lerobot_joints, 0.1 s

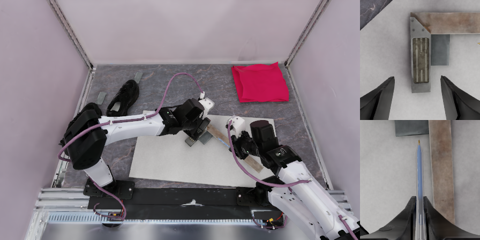R joints 24 41 25 -31 -17 -14, 174 -185 92, 48 53 -70, 72 -69 -3, 9. L joints -55 97 65 -17 -9 -11, 251 -33 102, 49 -44 -76, -66 -75 1, 60. Camera -139 -13 851, 49 5 -87, 6 -100 -3
{"right_j1.pos": 23.7, "right_j2.pos": 40.9, "right_j3.pos": 25.1, "right_j4.pos": -30.9, "right_j5.pos": -16.5, "right_j6.pos": -14.2, "right_grip.pos": 11, "left_j1.pos": -54.7, "left_j2.pos": 97.2, "left_j3.pos": 65.1, "left_j4.pos": -16.6, "left_j5.pos": -9.5, "left_j6.pos": -10.7, "left_grip.pos": 74}

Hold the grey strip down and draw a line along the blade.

{"right_j1.pos": 23.3, "right_j2.pos": 42.7, "right_j3.pos": 19.4, "right_j4.pos": -21.7, "right_j5.pos": -17.7, "right_j6.pos": -17.9, "right_grip.pos": 0, "left_j1.pos": -54.7, "left_j2.pos": 97.2, "left_j3.pos": 65.0, "left_j4.pos": -16.5, "left_j5.pos": -9.8, "left_j6.pos": -10.7, "left_grip.pos": 74}
